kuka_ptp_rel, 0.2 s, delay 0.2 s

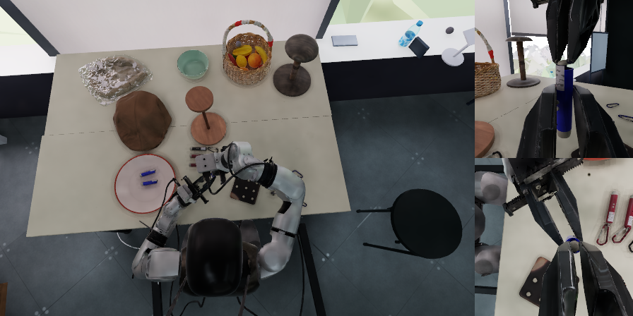R joints -100 -38 55 -1 32 63 75, 265 25 187, -10 48 -87, 98 18 -1, 7. L joints -2 34 -21 -22 -35 -16 -26, 259 35 153, 59 -76 26, -79 -61 -2, 12. Camera 62 -43 989, 30 -1 -95, -1 -100 1

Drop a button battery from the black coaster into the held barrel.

R: PTP_REL {A1 -0.11, A2 0.14, A3 -0.04, A4 0.02, A5 0.07, A6 0.17, A7 -0.09}
R: GRIP(0.0)
L: PTP_REL {A1 0.00, A2 0.00, A3 0.00, A4 0.00, A5 0.00, A6 0.09, A7 0.00}
L: GRIP(0.0)
